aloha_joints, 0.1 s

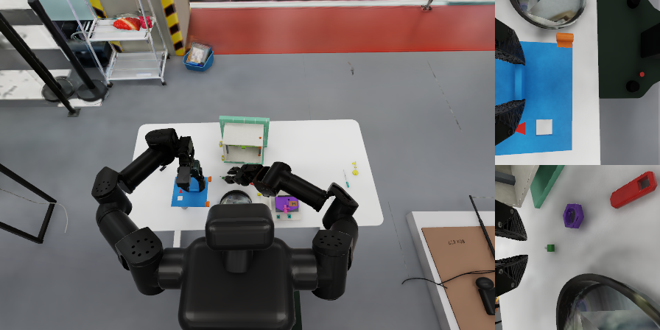R joints -48 -27 64 -96 133 -48 -3, 490 81 61, 36 62 -70, -87 49 -1, 19. L joints -68 45 -76 -79 -5 -56 -97, 387 217 114, -25 0 -97, -1 100 0, 44. Camera -122 -30 1256, 49 1 -87, 1 -100 -1
[-1.187, 0.786, -1.323, -1.381, -0.084, -0.985, -1.689, 0.46, -0.841, -0.468, 1.124, -1.683, 2.313, -0.835, -0.044, 0.20]

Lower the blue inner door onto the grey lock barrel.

[-1.244, 0.777, -1.438, -1.351, -0.133, -1.012, -1.573, 0.00, -0.841, -0.468, 1.124, -1.683, 2.313, -0.835, -0.044, 0.20]
